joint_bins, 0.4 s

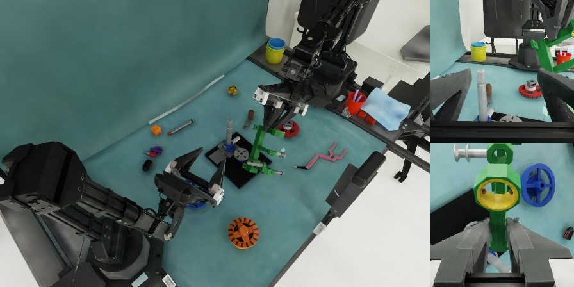R joints 9 -1 10 -1 45 -55, -72 -1 231, -8 58 -81, 45 75 49, 12. L joints -40 -14 77 -53 -84 22, -30 174 218, 24 -96 17, -97 -24 0, 62. Camera -332 450 824, 43 -42 -80, -69 -72 0

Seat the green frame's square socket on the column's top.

126 145 79 112 196 96 0 128 128 128 128 128 128 241
